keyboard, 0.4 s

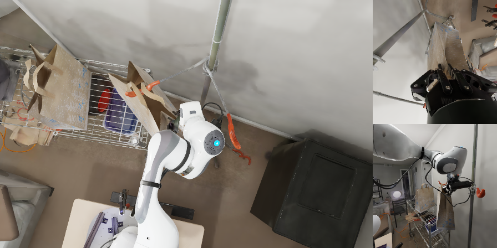R -51 1101 187, -38 85 36, -59 8 -80, 25. Camera 1469, 0 99 14, 100 0 0

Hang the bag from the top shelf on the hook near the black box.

> w1 z20
